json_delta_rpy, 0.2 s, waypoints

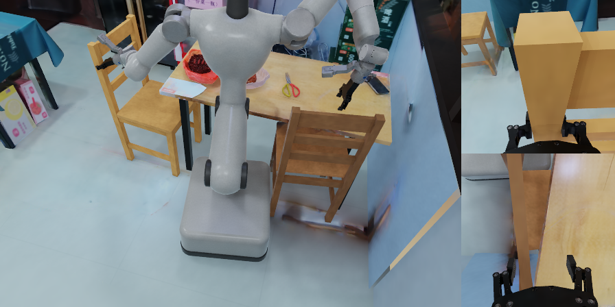R -22 -456 208, 16 18 -97, 99 -1 17, 70. L 353 770 31, 23 86 -46, 97 -26 0, 36. Camera -1170 -72 1073, 67 4 -74, 10 -99 3

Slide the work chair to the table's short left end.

{"right": {"position": {"x": 0.2, "y": -0.2, "z": -0.1}, "rotation": {"roll": 0.0, "pitch": 0.1, "yaw": 0.0}, "grip": 1.00}, "left": {"position": {"x": 0.2, "y": -1.8, "z": -2.0}, "rotation": {"roll": -0.2, "pitch": -0.1, "yaw": 0.1}, "grip": 0.00}}
